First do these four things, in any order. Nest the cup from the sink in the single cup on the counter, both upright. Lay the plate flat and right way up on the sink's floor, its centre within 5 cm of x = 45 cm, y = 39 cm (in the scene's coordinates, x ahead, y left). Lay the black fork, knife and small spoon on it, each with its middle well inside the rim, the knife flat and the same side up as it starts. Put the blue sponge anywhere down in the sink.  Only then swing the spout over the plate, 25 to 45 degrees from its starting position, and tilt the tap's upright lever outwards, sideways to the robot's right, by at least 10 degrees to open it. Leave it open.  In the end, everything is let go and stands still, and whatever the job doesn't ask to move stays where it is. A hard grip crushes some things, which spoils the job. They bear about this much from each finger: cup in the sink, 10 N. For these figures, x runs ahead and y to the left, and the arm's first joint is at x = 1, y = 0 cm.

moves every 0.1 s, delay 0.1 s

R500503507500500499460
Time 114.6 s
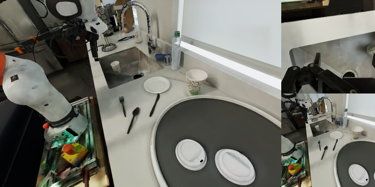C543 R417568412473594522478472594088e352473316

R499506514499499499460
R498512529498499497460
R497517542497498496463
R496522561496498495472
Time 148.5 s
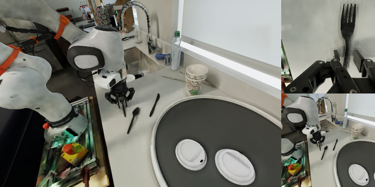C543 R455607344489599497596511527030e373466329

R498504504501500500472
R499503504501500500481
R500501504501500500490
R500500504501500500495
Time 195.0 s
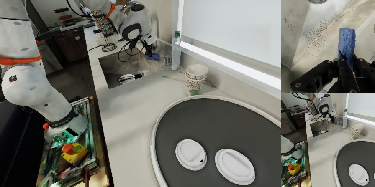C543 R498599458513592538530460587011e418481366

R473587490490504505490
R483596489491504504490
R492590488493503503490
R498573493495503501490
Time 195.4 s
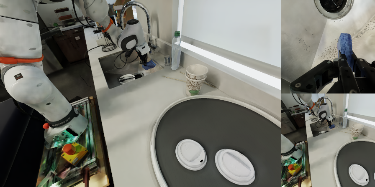C543 R487621458510595528534470589011e420487375

R502548498498502501490
R503530500
R503516499
R502509498
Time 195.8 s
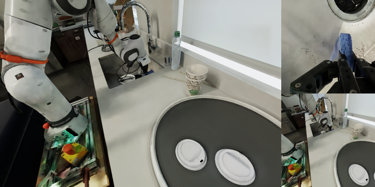C543 R487639457510596525535473590011e425497382

R501504497
R501504497
R499506495500501501514
R498507493500501501512
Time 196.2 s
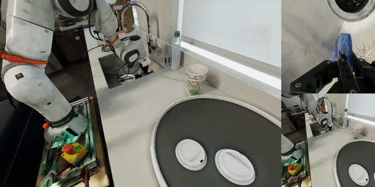C543 R487640457510596525535473590011e426499383

R497508489500501501526
R495509486500501501518
R493505482500500502524
R491502479500500502519
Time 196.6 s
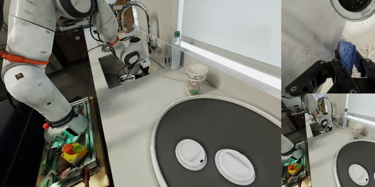C543 R487643457511596525535472590032e427500384

R491498480500500502511
R492496484
R492494487
R492493489
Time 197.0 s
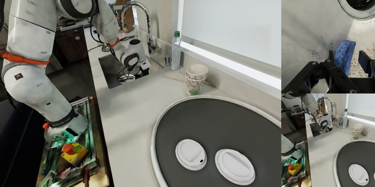C543 R487645454512596525536473589047e428500383

R493493490
R493493489
R494492490
R495492492
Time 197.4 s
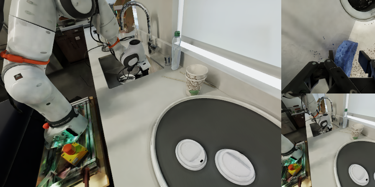C543 R486645453511596525535473590047e428500383

R496493496
R497496499
R498499500
R499502501
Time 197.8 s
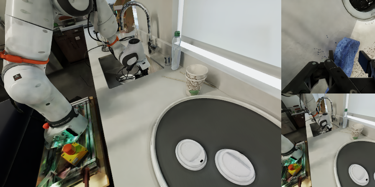C543 R485643451510596525535473589047e427497381

R500503501
R501503501
R501503501
R501503501
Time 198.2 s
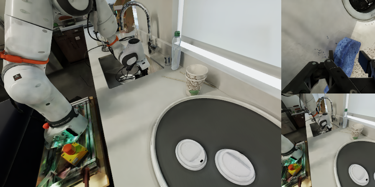C543 R485642451510596525535473589047e427497380

R501503501
R502502502
R502502502
R502502502
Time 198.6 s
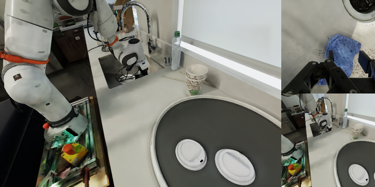C543 R485643451510596525535473590047e427497381

R502502502
R502502502
R502502502
R502501501
hold
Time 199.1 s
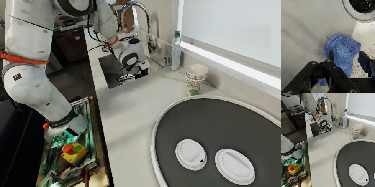C543 R485643451510596525535473590047e427497381

hold
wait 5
R498493496
R496487492
R492472489499497500500
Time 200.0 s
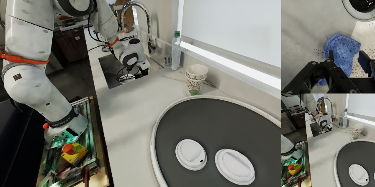C543 R485643452510596525535473590047e427497381

R487457486498494499500
R479436493496485498500
R472421501494477497500
R465410509492470495500
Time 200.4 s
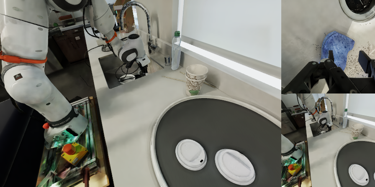C543 R484634452509597524528474592047e423492378

R462405512492467494500
R460406513493468494532
R461409512495470493532
R461413514499475493530
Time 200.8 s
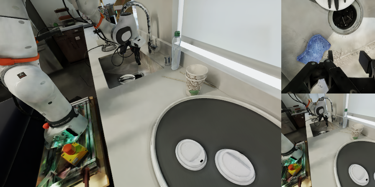C543 R474607460506598521497479598054e410479370

R461416518502478494521
R459418521506482494512
R458420523508485495500
R457421525510488496500
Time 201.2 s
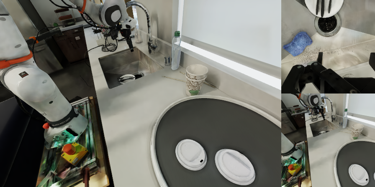C543 R462581469506596526475476594079e400472361

R455421526511489497500
R456421527512490497500
R456421527512490497500
R458422529512490497500
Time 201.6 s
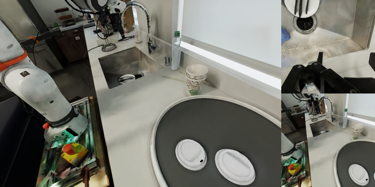C543 R449557479505592538464466587079e391468353

R459423531512490496500
R479435543509492497500
R498446554506495498500
R524469551503497499500
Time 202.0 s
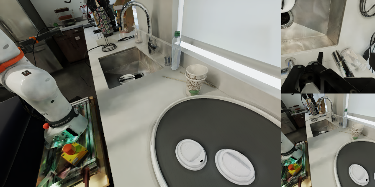C543 R437534489503587550455457578079e387467349

R545488547
R556505534
R560512522
R551511513
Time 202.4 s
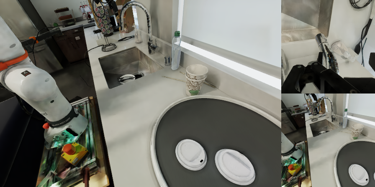C543 R443527500502585552454455576079e392469356

R540506508
R524502505
R513499504
R507498502
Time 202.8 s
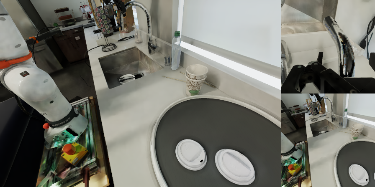C543 R456531502503586551454456577079e398472363

R505499501
R505500501
R505501501
R505501501
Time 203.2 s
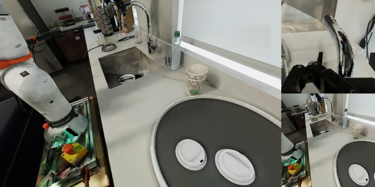C543 R456530503503586551453456577079e398472363

R505501501
R503500501
hold
hold
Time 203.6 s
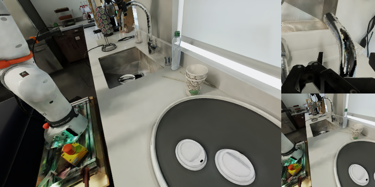C543 R458531503503586551454456577079e399472363

R499502492498498499472
R500504485497496499472
R502505473496494498474
R502504464495492498484
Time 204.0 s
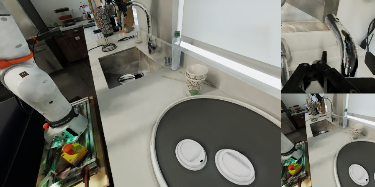C543 R458531502502587550451457576063e399472363

R501502457495492498493
R503503449494492498500
R507504445495492497500
R510504443495492497500
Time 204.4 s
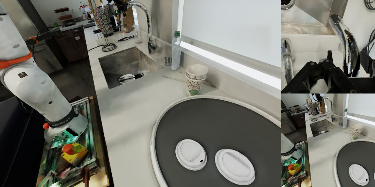C543 R457531495498589546443461573051e398471360

R514504445495493497500
R517504447495494497500
R517505456496496498500
R516505465497498498500
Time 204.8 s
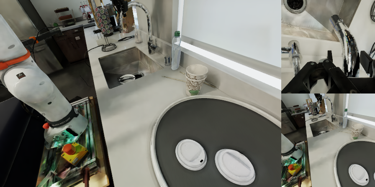C543 R458531484495591541436465568051e396469356

R514505474
R513506480
R512506483
R511506484
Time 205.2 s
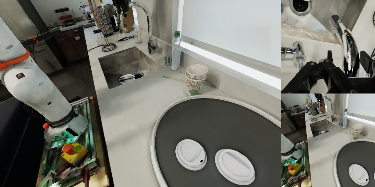C543 R459531480494592540434467567051e395469354

R511506484
R511506484
R511506484
R511506484
R514506480
R517506476
R520506471500503498500
R522506467500503498500
R523506467500503498500
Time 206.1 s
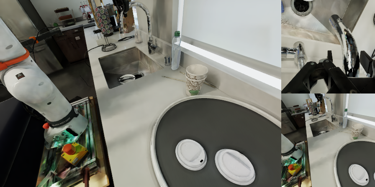C543 R460531478494592539433467567051e395468353

R522506469500503498500
R518506474500503499500
R514506480500503499500
R511506484
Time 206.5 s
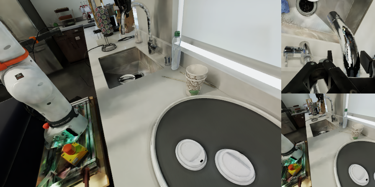C543 R464531473495592539433467567051e394468351

R509506486
R508506487
R508506487
R508506487
R508506487
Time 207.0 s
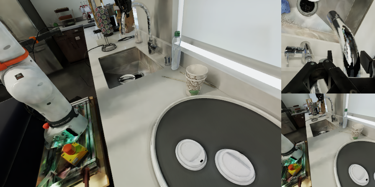C543 R464531473495592539434467567051e394468351

R507506488
R506505491
R504505493
R503504496
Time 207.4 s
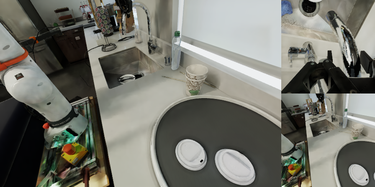C543 R466531471495592539434468568051e394467350

R502504498
R500503499
hold
hold
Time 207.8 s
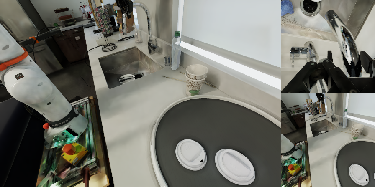C543 R466532470496592539435468569051e393467350

hold
hold
R499499500
R499498500
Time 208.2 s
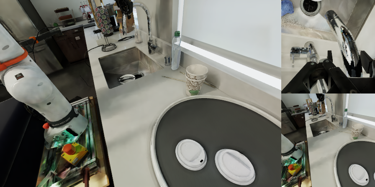C543 R467532470496592540435468569051e393467349

R495498507
R491499513
R488498521
R486498528
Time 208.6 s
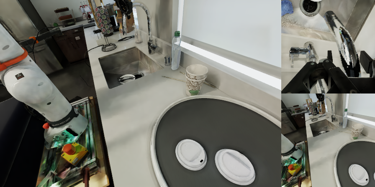C543 R465533470496592540434468568051e393467350

R487498529
R490498529
R493497526
R495496524
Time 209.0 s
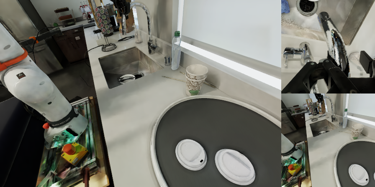C543 R462533474497592539433469568051e393468351

R496496522
R497495519
R498495518
R498495517
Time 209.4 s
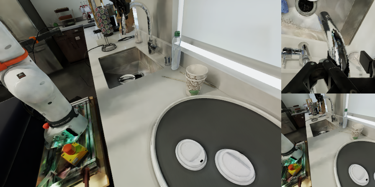C543 R461533476497592539433469568051e394468352

R498494517
R498494515
R500495511
R501495505
